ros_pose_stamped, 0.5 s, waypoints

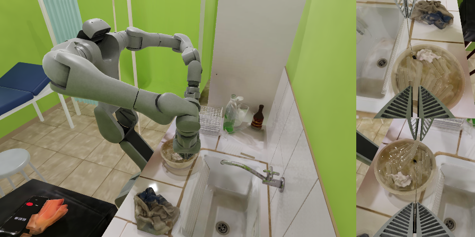R 505 -212 154, -13 38 -92, 96 29 -1, 2. L 456 -28 129, 8 -54 -84, -99 -14 0, 10. Camera 684 -806 777, -28 78 -56, 94 34 0
right_pose: {position: {x: 0.5047, y: -0.2117, z: 0.1539}, orientation: {x: -0.582, y: -0.787, z: -0.119, w: 0.168}}
right_gripper: {position: 0.0018}
left_pose: {position: {x: 0.4555, y: -0.0285, z: 0.1293}, orientation: {x: 0.723, y: -0.629, z: 0.216, w: 0.187}}
left_gripper: {position: 0.0099}

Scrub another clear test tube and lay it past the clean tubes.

right_pose: {position: {x: 0.4932, y: -0.1672, z: 0.1556}, orientation: {x: -0.583, y: -0.786, z: -0.121, w: 0.166}}
right_gripper: {position: 0.0000}
left_pose: {position: {x: 0.4552, y: -0.0281, z: 0.1290}, orientation: {x: 0.724, y: -0.629, z: 0.216, w: 0.186}}
left_gripper: {position: 0.0000}
